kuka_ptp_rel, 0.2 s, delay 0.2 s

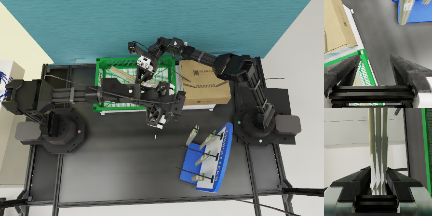R joints -29 38 -24 82 91 -13, 127 83 232, -84 52 -13, 11 -8 -99, 15. L joints 0 7 -7 0 58 23, -2 -45 275, -2 -53 -85, -93 33 -18, 47. Camera -251 1 1032, 33 -1 -95, -4 -100 0

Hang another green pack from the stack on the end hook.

R: GRIP(11.9)
L: PTP_REL {A1 2.66, A2 4.36, A3 -8.32, A4 0.32, A5 11.75, A6 4.71}
L: GRIP(47.8)
